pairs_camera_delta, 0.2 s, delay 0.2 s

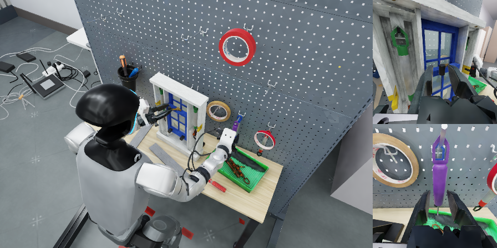R 200 42 1062, 48 -57 67, 87 39 -30, 33. L -75 -65 1014, 90 -43 10, 40 70 -59, 29. Camera 1014, 0 -64 -77

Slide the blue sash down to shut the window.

R: position x=-21 y=+21 z=-29 rotation rx=+0.5 ry=-0.1 rz=-0.1 grip=+1 | L: position x=+3 y=+2 z=+0 rotation rx=+0.4 ry=+0.0 rz=+0.7 grip=-29
